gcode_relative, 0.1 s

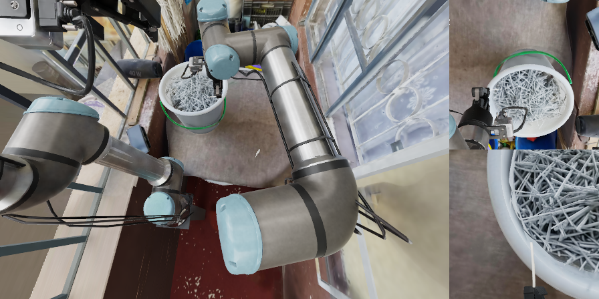R 448 25 342, 0 0 -100, 100 6 0, 3. L 258 142 714, 47 2 -88, -1 100 2, 88. Camera -21 -46 907, 38 5 -93, 7 -100 -3

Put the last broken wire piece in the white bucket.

T1 G91 G1 X21.0 Y26.1 Z-13.0 A0.0 B0.0 C-0.4 S0.3
